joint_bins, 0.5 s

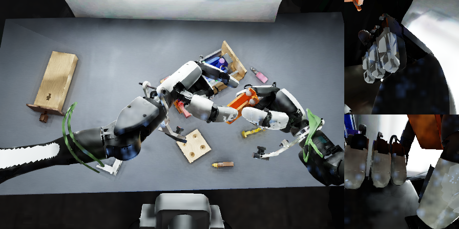R joints -73 -45 48 19 62 38, 373 -146 239, 31 75 58, -84 -7 54, 38, tips 38 104 70, 40 41 77, 25 72 4, 39 72 -9, 55 69 -26. L joints 10 -68 39 -102 -37 83, 363 -103 300, -5 -95 30, 94 -15 -31, 63, tips 26 -114 72, 31 -28 75, 17 -69 6, 32 -69 -7, 46 -70 -20. Camera 155 8 867, 29 2 -96, 0 -100 -2

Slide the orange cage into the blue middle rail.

128 128 128 128 128 128 0 128 128 128 128 128 128 128 128 128 128 128 128 128 128 128 133 126 126 92 101 149 155 128 128 128 128 128 128 128 128 128 128 128 128 128 128 128
